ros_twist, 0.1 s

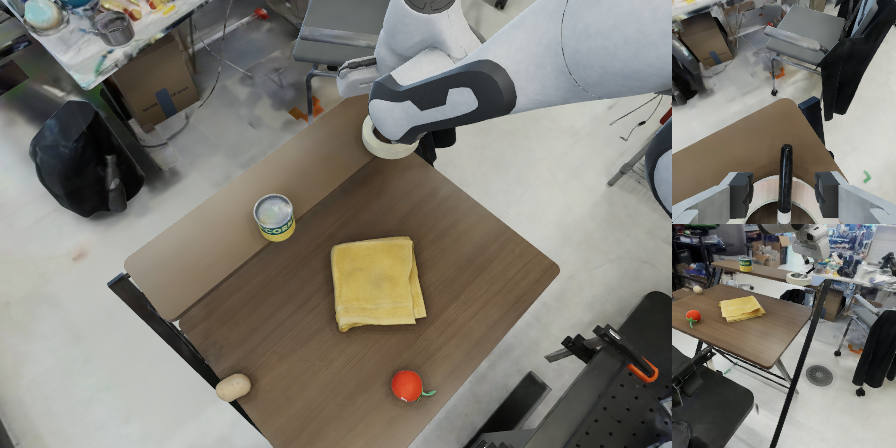R 756 -133 203, 32 -16 -93, -44 -90 1, 41. Camera 349 324 812, 36 -29 -89, -64 -77 -1

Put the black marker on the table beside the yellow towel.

twist: {linear: {x: 0.009, y: -0.011, z: -0.039}, angular: {x: 0.00, y: -0.01, z: -0.05}}
gripper: {position: 0.040}
